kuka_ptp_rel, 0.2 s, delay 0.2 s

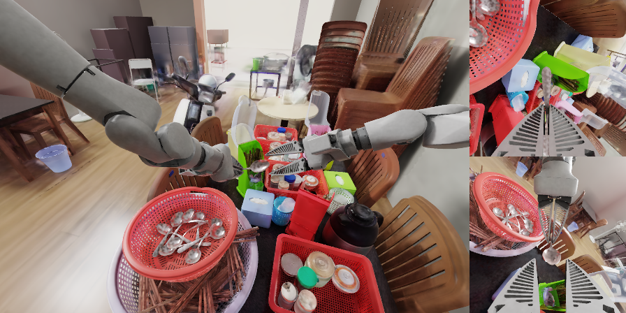R joints 76 -66 -153 -101 30 32 21, 545 -94 366, 30 78 -55, 74 18 65, 53. L joints -86 31 155 -132 103 -9 -24, 554 12 328, 60 -45 -67, 79 16 60, 7. Base. Camera 53 25 746, 81 1 -58, 1 -100 1

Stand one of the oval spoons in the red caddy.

R: PTP_REL {A1 0.10, A2 -0.45, A3 -0.25, A4 -0.17, A5 0.77, A6 0.00, A7 0.36}
R: GRIP(55.0)
L: PTP_REL {A1 0.03, A2 -0.16, A3 -0.06, A4 0.35, A5 1.13, A6 -0.02, A7 0.61}
L: GRIP(0.0)
